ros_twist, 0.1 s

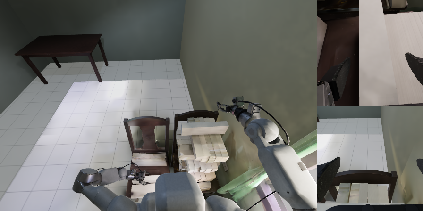R 498 -350 889, 90 0 -44, 0 -100 -1, 100. L 305 147 99, 1 -73 -68, -100 -1 0, 74. Camera -47 55 1485, 67 -1 -74, -4 -100 -2

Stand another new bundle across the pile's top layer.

right_twist: {linear: {x: 0.000, y: 0.000, z: 0.000}, angular: {x: 0.00, y: 0.00, z: 0.00}}
right_gripper: {position: 0.100}
left_twist: {linear: {x: -0.012, y: 0.004, z: -0.021}, angular: {x: 0.07, y: 0.02, z: -0.03}}
left_gripper: {position: 0.034}
